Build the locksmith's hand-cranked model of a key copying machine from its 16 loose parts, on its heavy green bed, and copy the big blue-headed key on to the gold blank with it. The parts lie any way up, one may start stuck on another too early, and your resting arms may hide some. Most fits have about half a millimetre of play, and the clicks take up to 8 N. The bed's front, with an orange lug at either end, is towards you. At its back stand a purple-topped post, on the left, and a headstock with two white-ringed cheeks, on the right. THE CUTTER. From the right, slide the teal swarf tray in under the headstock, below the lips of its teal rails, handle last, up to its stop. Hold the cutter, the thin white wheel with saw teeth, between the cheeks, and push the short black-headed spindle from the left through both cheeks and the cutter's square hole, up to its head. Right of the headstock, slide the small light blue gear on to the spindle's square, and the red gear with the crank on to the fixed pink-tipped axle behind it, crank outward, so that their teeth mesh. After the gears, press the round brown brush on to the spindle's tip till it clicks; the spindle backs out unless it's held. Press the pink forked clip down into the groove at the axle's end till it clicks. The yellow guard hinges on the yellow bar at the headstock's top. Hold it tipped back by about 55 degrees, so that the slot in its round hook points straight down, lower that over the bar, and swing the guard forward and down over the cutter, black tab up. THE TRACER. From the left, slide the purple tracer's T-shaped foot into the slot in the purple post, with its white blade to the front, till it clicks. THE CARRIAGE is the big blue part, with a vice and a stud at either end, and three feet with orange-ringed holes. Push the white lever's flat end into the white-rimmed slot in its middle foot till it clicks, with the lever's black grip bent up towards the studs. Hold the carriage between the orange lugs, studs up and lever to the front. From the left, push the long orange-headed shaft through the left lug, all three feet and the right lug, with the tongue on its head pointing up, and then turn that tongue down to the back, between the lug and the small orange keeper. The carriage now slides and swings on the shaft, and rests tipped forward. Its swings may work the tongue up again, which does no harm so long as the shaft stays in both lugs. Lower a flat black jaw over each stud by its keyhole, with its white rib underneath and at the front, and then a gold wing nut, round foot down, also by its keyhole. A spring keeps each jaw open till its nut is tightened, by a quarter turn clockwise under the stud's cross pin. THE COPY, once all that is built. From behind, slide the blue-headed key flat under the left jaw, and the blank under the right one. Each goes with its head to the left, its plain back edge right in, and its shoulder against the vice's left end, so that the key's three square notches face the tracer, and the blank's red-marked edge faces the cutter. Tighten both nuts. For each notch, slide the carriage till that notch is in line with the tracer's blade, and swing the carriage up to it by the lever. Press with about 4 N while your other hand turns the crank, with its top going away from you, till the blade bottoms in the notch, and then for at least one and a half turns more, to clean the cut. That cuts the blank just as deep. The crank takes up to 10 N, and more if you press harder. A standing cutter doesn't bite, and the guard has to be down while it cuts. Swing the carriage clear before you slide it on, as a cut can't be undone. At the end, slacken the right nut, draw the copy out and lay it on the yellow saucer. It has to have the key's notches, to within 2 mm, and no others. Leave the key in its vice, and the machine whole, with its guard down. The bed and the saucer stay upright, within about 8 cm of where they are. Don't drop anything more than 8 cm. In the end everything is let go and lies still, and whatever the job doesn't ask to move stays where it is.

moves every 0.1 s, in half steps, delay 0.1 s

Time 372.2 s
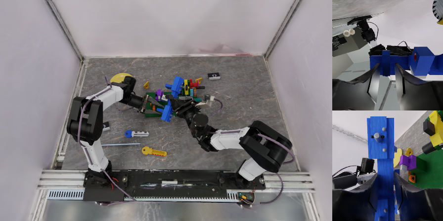C561 R499692373467496594543588518030 L485702363590540481535463586028

hold
R505492478 L476492501
R511482455499502497490 L454482500499502502500
R514482441500498485490 L432474506509504499500
R518500436500496470490 L419464518520504498500
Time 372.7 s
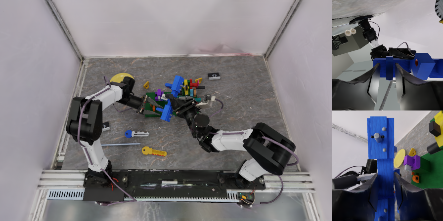C561 R499686370466493594540589521030 L483701362589540481535463586028

R515542465498494449490 L431480514534506497500
R507580490495494430490 L450498505540508497500
R498602506495492420490 L468512497546510500500
R491602507497488416490 L474512500552510500500
